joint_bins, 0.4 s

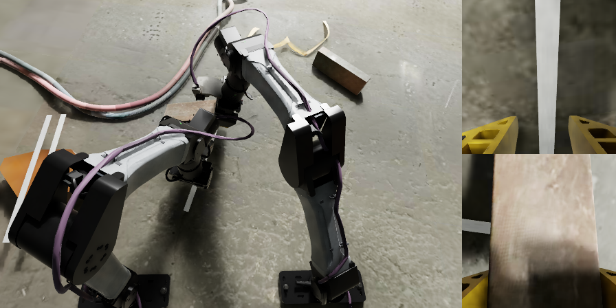R joints 24 138 130 -71 -11 -59, 456 2 84, 8 25 -96, 99 -12 5, 71. L joints -29 102 62 -48 0 -12, 268 81 23, 2 -2 -100, -29 -96 1, 38. Camera 18 15 702, 43 -5 -90, -2 -100 4

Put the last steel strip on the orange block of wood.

128 128 128 128 128 128 139 128 128 127 129 128 129 104
